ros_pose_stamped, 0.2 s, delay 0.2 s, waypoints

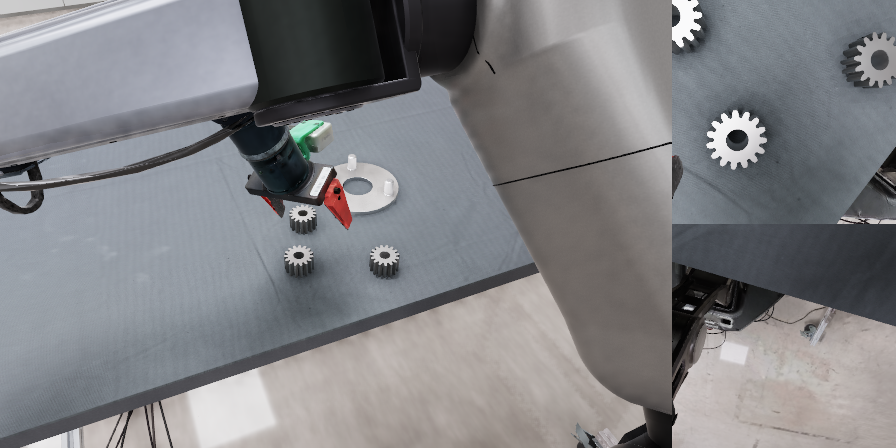R 153 -243 183, -33 1 -94, 26 -96 -10, 98. L 194 168 112, 5 -40 -91, -79 -58 21, 99. Camera -320 362 579, 69 -30 -66, -41 -91 0
right_pose: {position: {x: 0.1529, y: -0.2427, z: 0.1830}, orientation: {x: -0.976, y: -0.138, z: 0.167, w: 0.027}}
right_gripper: {position: 0.0980}
left_pose: {position: {x: 0.1943, y: 0.1682, z: 0.1117}, orientation: {x: 0.882, y: -0.425, z: 0.112, w: 0.174}}
left_gripper: {position: 0.0986}

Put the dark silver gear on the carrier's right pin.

left_pose: {position: {x: 0.1654, y: 0.1154, z: 0.0817}, orientation: {x: 0.774, y: -0.552, z: 0.221, w: 0.219}}
